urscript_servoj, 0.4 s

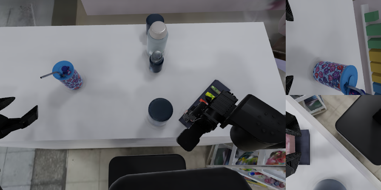R joints -75 -63 101 -149 22 45 80, 264 -165 34, 0 0 -100, 72 69 0, 32. L joints 19 20 46 -131 -4 55 -70, 369 443 85, 75 -31 -58, -36 -93 3, 95. Camera 163 30 716, 32 -1 -95, -3 -100 0
servoj([-1.3132, -1.0912, 1.7619, -2.6050, 0.3834, 0.7899, 1.3908]) # right
rq_move(168) # right
servoj([0.3254, 0.3434, 0.8091, -2.2939, -0.0631, 0.9561, -1.2224]) # left
rq_move(0) # left

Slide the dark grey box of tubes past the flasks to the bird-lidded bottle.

servoj([-1.2993, -1.0836, 1.7771, -2.5901, 0.3964, 0.7843, 1.3733]) # right
